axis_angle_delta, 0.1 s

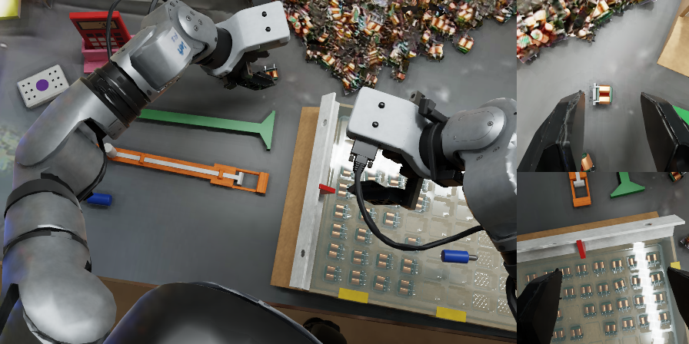R 295 -16 142, -8 49 -87, 99 15 -1, 78. L 373 151 46, 38 -47 -79, -76 -65 2, 39. Camera 100 17 724, 20 11 -97, 47 -88 0

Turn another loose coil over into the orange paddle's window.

right rotation: -0.13 0.55 0.82 0.1; gripper: 7.9
left position: 0.3 -0.2 0.0; rotation: 0.89 -0.43 -0.17 0.7; gripper: 4.0
